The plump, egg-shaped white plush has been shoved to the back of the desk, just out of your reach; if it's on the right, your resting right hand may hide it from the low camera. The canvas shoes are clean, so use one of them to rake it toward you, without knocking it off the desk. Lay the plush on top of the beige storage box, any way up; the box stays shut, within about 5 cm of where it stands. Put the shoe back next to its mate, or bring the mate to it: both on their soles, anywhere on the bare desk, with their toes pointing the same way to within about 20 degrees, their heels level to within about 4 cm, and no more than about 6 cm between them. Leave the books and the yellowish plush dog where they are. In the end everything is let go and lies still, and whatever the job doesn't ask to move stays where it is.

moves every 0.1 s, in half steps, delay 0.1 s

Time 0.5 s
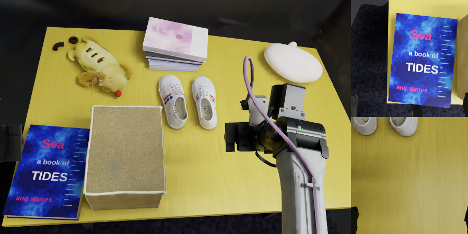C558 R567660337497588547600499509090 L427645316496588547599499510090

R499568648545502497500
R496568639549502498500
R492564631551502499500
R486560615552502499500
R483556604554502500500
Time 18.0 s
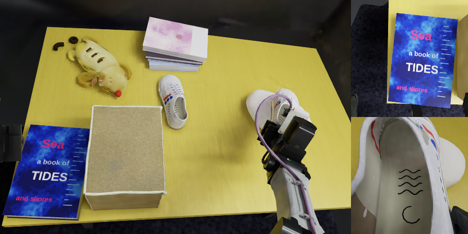C558 R606676354538554575590495457065 L427645316496588547599499510090

R511456497511504493490
R511454497512504493490
R511454497512504493490
R511454497512504493490
R511454497512504493490
R511454497511504493490
R509458498511504493490
R508470500508502494490
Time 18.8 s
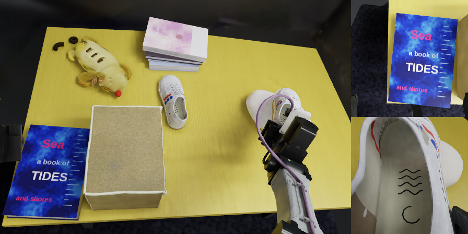C558 R607674353539553576590495457065 L427645316496588547599499510090

R506484500506502495490
R504488499
R504490499
R504490499
R504490499
R504490499
R504488499
R504490499
R504490499
R504494501
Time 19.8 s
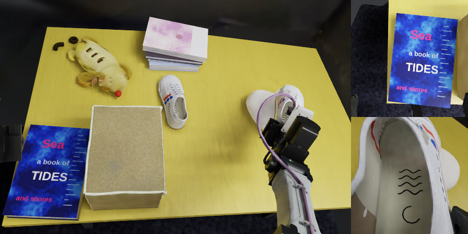C558 R607672354540551576590495456065 L427645316496588547599499510090

R504494499
R504494499
R514494510498502499490
R523492522493504502490
R544492547481504509490
R560504564468506515490
R563524567456506520490
R556542557448504526490
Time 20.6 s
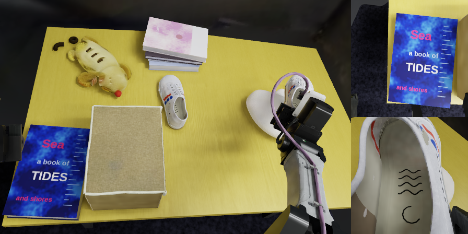C558 R615664364541553574589495454065 L427645316496588547599499510090

R544556542445502529490
R536562532445502529490
R524578518445502531490
R514588508442500533490
R501602498442498533490
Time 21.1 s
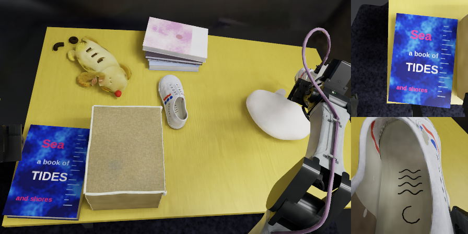C558 R628663379537571560588495452065 L427645316496588547599499510090

R490608491442498533490
R459604490450492529490
R435592495457488525490
R405572496465482519490
R380552510473476515490
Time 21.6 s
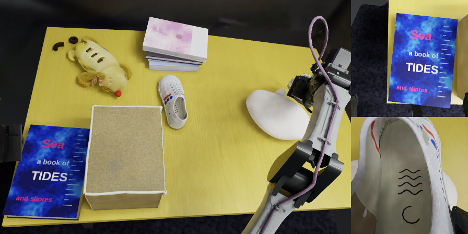C558 R629673384528584546589495454065 L427645316496588547599499510090

R367540504478474510490
R368534493483474509490
R376532467483478507490
R382518448486480506490
R391514433488482505490
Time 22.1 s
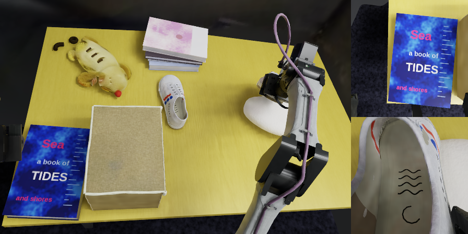C558 R606677387519588544595495469065 L427645316496588547599499510090

R397518427490482505490
R408526418490484505490
R413530413493486504490
R425530404493488504490
R429530397491488503490
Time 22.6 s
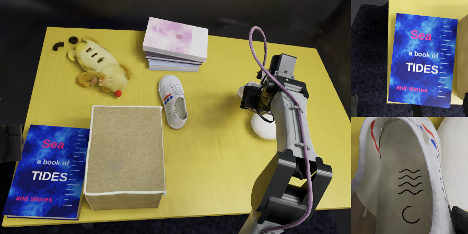C558 R589678374515588545597495478065 L427645316496588547599499510090

R441528392491490503490
R448528388491492503490
R456508389504494501490
R459486394519494499490
R462466418539494495490
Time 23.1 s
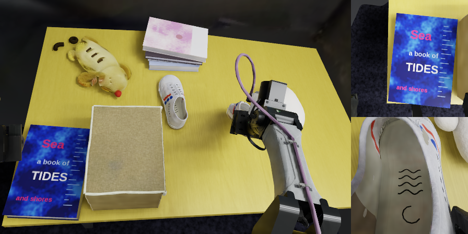C558 R580679353513587547598495482065 L427645316496588547599499510090

R462454445555492492490
R464478508554486493490
R466506559549480496490
R466542611542476498490
R463564637538470499490
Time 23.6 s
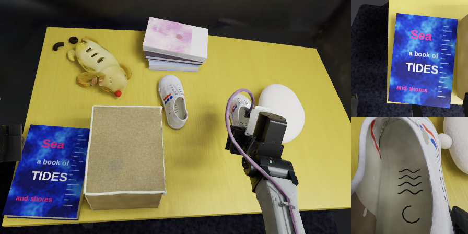C558 R575673348514567573599496485065 L427645316496588547599499510090

R455570654539466497490
R453562661543462496490
R449554654547464496490
R448548643547464496490
R446542609543472496490
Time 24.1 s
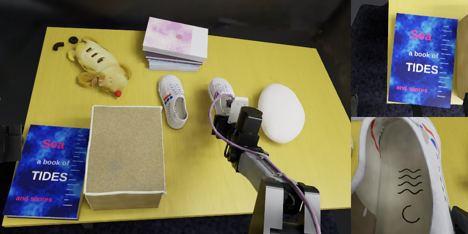C558 R570694374501556583600498500065 L427645316496588547599499510090

R445536579539478497490
R451522546530484497490
R461518526522488496490
R475508513515490498490
R484504506509492497490
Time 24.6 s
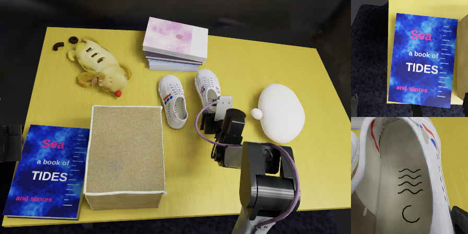C558 R563703385494543590600496508065 L427645316496588547599499510090

R485510500505494497490
R486516498501494498490
R485520495499494498490
R485524493496494499490
R485524493496494499490
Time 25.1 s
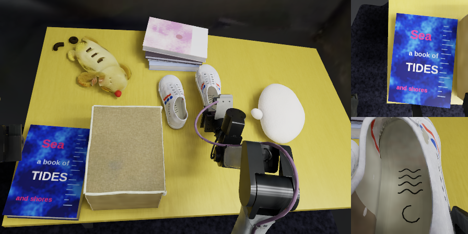C558 R563701387494539592600496508065 L427645316496588547599499510090

R485524493496494499490
R485524493496494499490
R485524493496494499490
R487524494496494499490
R489520495498494499490
R494514494
R495508494
R497506495
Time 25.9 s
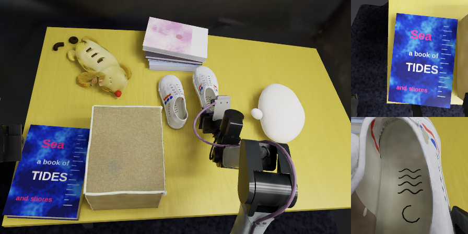C558 R561703387492539592599496511065 L427645316496588547599499510090

R498508493
R498510493
R498510493
R498510493
R498510493
R498510493
R498510493
R498510493
R499506496
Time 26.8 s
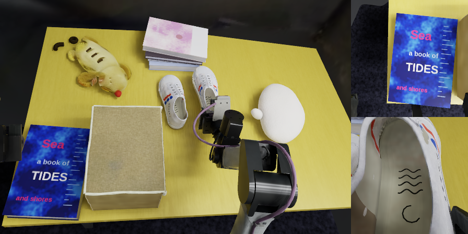C558 R561703386492539592599496511065 L427645316496588547599499510090

R501504498
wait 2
R500506500
R498512499498500499490
R496524499
R494534498494500498490
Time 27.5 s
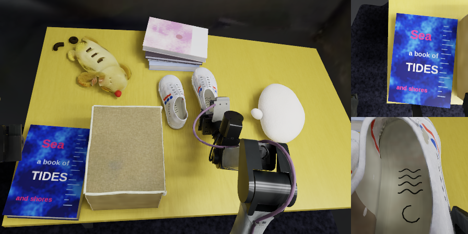C558 R561705386491540591599496512065 L427645316496588547599499510090

R494540498494500498490
R494544498494500498490
R496538499496502499490
R498532501
R499516502
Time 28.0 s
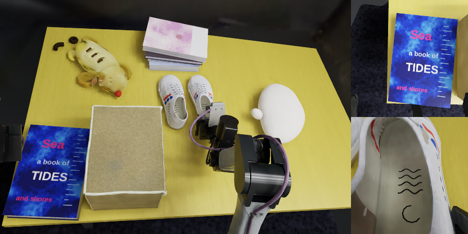C558 R559713385490543590599496513065 L427645316496588547599499510090

R500514500496502499490
R502512499494502498525
R502512499494502498525
R502512499494502498522
R502522494490504499500
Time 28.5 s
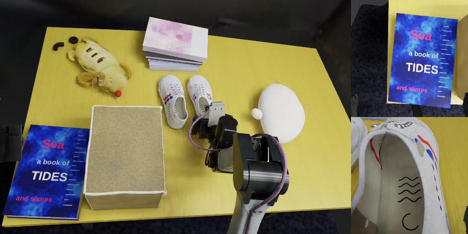C558 R559712386490539592599495513088 L427645316496588547599499510090

R501528490485504500500
R501532490484504499500
R504518480483502501500
R506500473483504501500
R510458453483504501500
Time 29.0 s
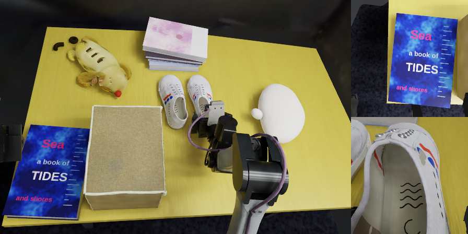C558 R559710387490537592599494513088 L427645316496588547599499510090

R514424433481504501500
R524428440474512511500
R530456457462520522500
R548522485442538545500
R564564511430554565500
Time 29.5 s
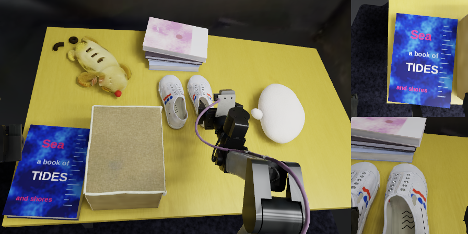C558 R559686383491532594599498510088 L427645316496588547599499510090

R574574516427570576500
R581584510426580580500
R580592491423586581500
R582590477425592582500
R581578460429598577491
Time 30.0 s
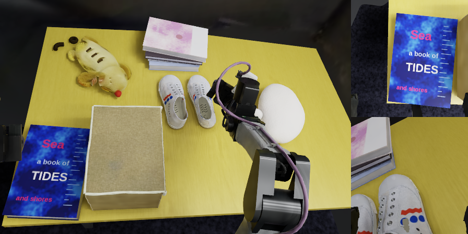C558 R570682395504551586588539473088 L427645316496588547599499510090

R581570447432602573491
R580560428435606568488
R578556415437610564493
R576552400438612559490
R573546390440612553493
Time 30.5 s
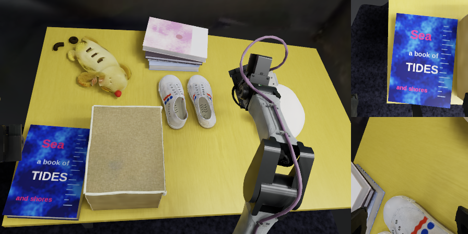C558 R583679398519570568537560429072 L427645316496588547599499510090

R563562388444600541493
R557574388446588532500
R547604401449564522500
R539618420456544514500
R531608432460528507500
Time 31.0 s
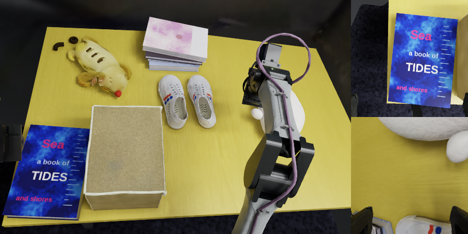C558 R592682393527583548485553417065 L427645316496588547599499510090

R525590439466520502500
R519568443468514501500
R517554444471512500500
R515548444471510500500
R515548442471510500500
